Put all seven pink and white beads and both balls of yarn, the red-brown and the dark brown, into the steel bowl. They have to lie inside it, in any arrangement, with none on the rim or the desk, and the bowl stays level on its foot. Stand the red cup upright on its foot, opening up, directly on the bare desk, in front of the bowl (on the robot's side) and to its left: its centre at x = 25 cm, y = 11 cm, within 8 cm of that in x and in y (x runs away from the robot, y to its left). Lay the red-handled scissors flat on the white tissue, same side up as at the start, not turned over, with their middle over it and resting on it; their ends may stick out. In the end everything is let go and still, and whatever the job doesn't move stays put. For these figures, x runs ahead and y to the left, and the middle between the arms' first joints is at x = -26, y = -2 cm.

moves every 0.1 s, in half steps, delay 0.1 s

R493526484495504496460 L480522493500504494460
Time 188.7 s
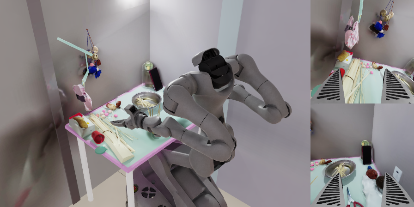C534 R545764685440538570576500565119e633720548 L446759604440535572566470569119e560722487

R484554466489508491460 L459542487498510490460
R480586449483512489460 L441558487499514486479e409580494
R478598442480514486460 L431564489501516483500e379578482
R476598441482514485460 L424570488499518483500
R474594444483514486480 L424570488499518483500
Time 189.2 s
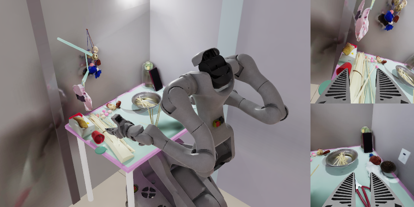C534 R540781674451551571582501557035e630718546 L433774598452543576568464563078e544735486

R479578456486512488500 L424568488500518484500
R484560466489510491500 L426566485500518484500
R491530482494506495500 L441554487497514487500
R497510495e505512509 L451540490498510490500
Re512510510 L474518497500506494500
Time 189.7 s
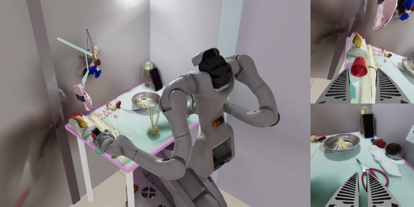C534 R536796665461561569587500550022e624720544 L417790594469549581571455554078e516742484

L490504499
hold
hold
hold
L501510511500496500500
L502522523500494500500
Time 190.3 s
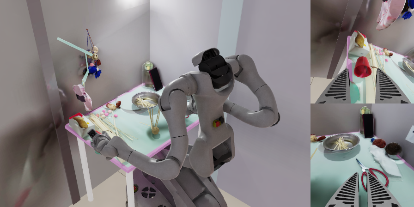C534 R536796665461561569587499550022e625721545 L414792594471550582571454554078e511742484

L495522527
L488514524
L483518530
L480522536
L481518531
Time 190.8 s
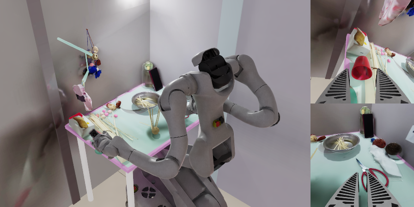C534 R536796665461561569587499550022e625722545 L413798601470550581569453555078e510745488

L484514526
L488508514500498503474
L493502505500498503474
L497502500499500502486
L498502499500500500486
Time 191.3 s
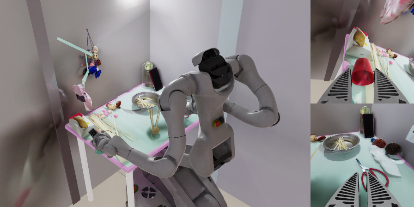C534 R536796665461561569587499550022e625722545 L411800605469549581569454555066e507747491

L498502499500500500486
hold
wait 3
L508468499500514518490
L518436497500530537490
L530430507498542556490
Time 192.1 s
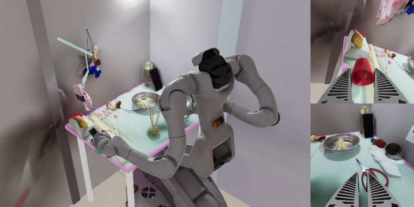C534 R536796665461561569587499550022e625722545 L412796605470546583577460550066e506745489

L536442517496548567490
L542456528496550573490
L538470529495548574490
L539476535495548574490
L536478538495548574490
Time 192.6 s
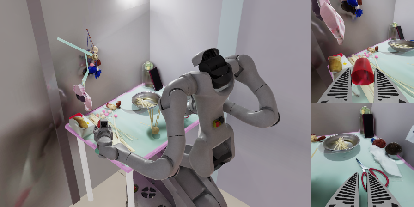C534 R536796665461561569587499550022e625722545 L420785610482535592598518513066e502737481

L536480541495546574490
L536480541495546574490
L535482542494544576490
L534482544494544576490
L537482544494544576490
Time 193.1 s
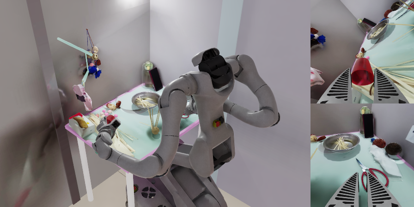C534 R536796665461561569587499550022e625722545 L430783620496535593562574474066e491735483

L535484542493542577490
L538484545492542574490
L540482546492544574490
L539486543490544575490
L539488543487546572490
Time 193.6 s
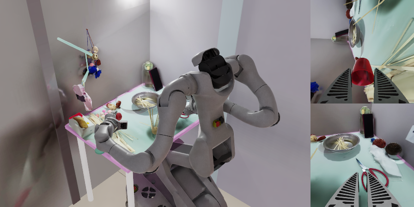C534 R536796665461561569587499550022e625722545 L438783629504546589488589455066e481734488

L539490543482548571490
L535490542479550571490
L533494538475550568490
L529496537469550565490
L519500534466550565490e383408587
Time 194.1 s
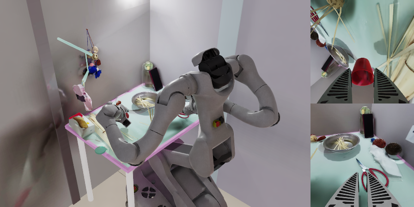C534 R536796665461561569587499550022e625722545 L448786638506566574424551461066e464728498

L507498535465550567490e385406612
L491508529468544560490
L487510534472540552490
L486512530484524531490e462478586
L489508525495510512490e478474539
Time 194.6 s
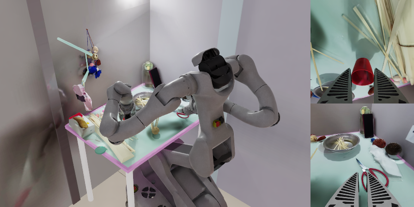C534 R536796665461561569587499550022e625722545 L453796642495587549401501488065e444716523

L485502511500502503522
L495496506502500501522
L499498502500500500517
hold
L507500501
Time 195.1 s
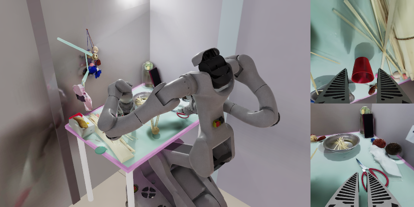C534 R536796665461561569587499550022e625722545 L451797645493587548400497491086e441713528

L508500499
L506500500
hold
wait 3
L503464487
L505430473
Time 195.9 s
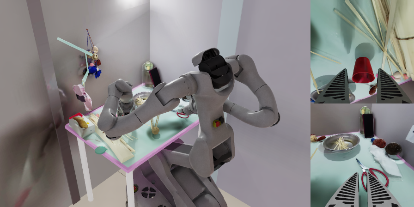C534 R536796665461561569587499550022e625722545 L453796644494588548400498491086e441712529

L515408497499498489500
L540404523496496476500e472428539
L552408562494496466500e470434576
L550408589495492462500
L563416602493484455500
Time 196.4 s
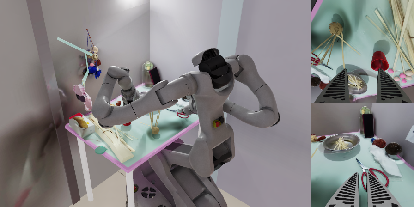C534 R536796665461561569587499550022e625722545 L468776649518589541404524489086e436699539

L573428603490476450500
L568444599483462449500
L565460591477452449500e505470572
L555474580473444451500e506478552
L542474577472442456500
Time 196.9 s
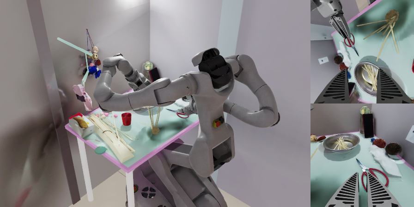C534 R536796665461561569587499550022e625722545 L487765668544582537430557457086e436694558

L541490566469440459500
L545500558467440459500
L550510552465442458500e509510526
L552516554464442459500e511508530
L554516563464440462500
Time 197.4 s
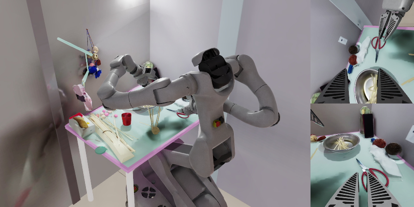C534 R536796665461561569587499550022e625722545 L500763684554573541488555417086e438697567

L568522565462442461500
L587542565463450464500
L594554568464454468500
L602564565469468474500
L605570559473478480500
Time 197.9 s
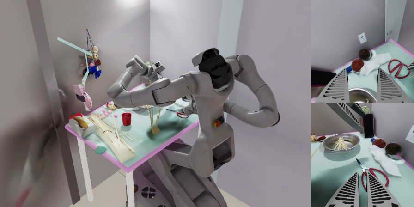C534 R536796665461561569587499550022e625722545 L519771702557569544541523412086e448704582

L604572556476484482500
L601570554477486484500
L582560542485490490500
L567548530491496495500
L535526514
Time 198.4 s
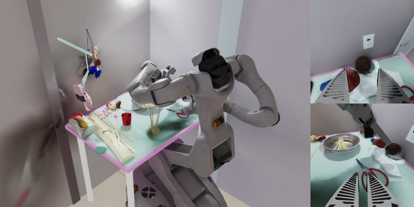C534 R536796665461561569587499550022e625722545 L540788715560569540554501416086e468709600

L512508505e515510504
L499504502e503512497
L500506497
L497506497
L496504499
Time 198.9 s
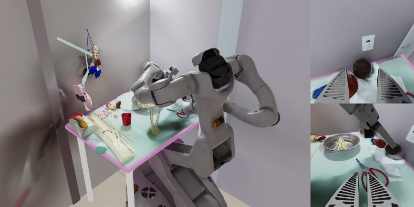C534 R536796665461561569587499550022e625722545 L544790716561569539554500416086e473710603

L496504499
hold
hold
hold
L508516506
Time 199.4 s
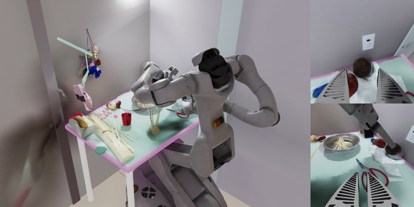C534 R536796665461561569587499550022e625722545 L543790716561569539554500416086e474710603

L514534512
L523532514
L525522513
L530526517
L536534522
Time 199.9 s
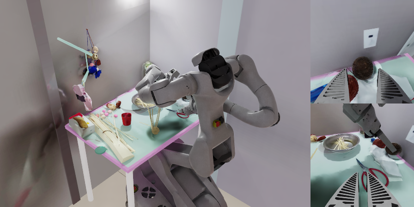C534 R536796665461561569587499550022e625722545 L546797719561570539554499416086e480709606

L533530520
L531520513
L520506507503502500460e547478516
L513498503503502500460
L503492505500500500478
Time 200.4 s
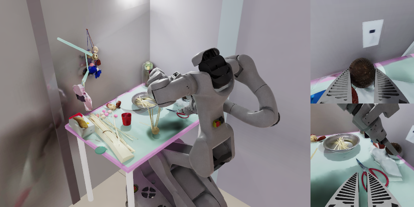C534 R536796665461561569587499550022e625722545 L552803721560570539554500416064e495704612

L503494505500500500486
L505494504501500498486
L505496504501502498486e494506498
L503498503
hold
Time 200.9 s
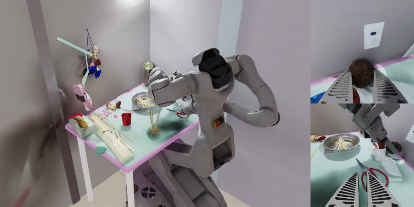C534 R536796665461561569587499550022e625722545 L552803722560569540555500416060e496703613

hold
hold
hold
hold
hold
L497484497500504500490
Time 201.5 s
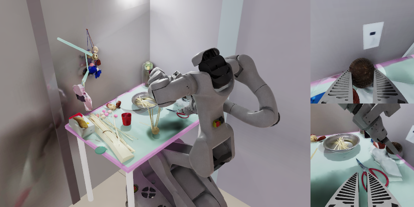C534 R536796665461561569587499550022e625722545 L552803722560569539554501416060e495703613

L492470494500508500490
L485460496500510500490
L483462496500510500490
L478458498502508501490
L473456495502506501490
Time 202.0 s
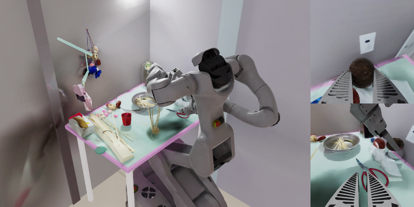C534 R536796665461561569587499550022e625722545 L551795720564569534547500412060e491701612

L453450494500496500490
L429454488497486500490e385530451
L400468489497466500490
L424486494500472500490
L410498482497466500490
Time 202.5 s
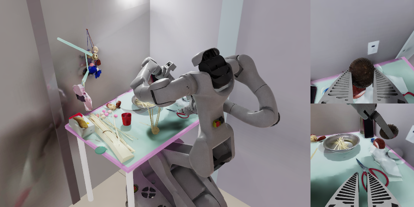C534 R536796665461561569587499550022e625722545 L538783719560569541556501417059e471707602

L388494487498450499490
L365508481497442500490
L367524472494442500490
L373526472496442499490
L378528471496442499490
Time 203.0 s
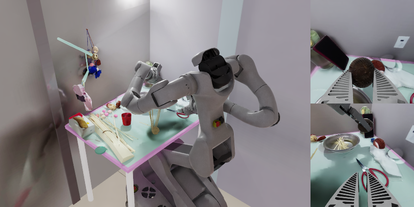C534 R536796665461561569587499550022e625722545 L507780718535568564587502451059e460722584

L383530472494444498490
L417556478495456496490
L444580482497468497490
L476580488498484499490
L494568495
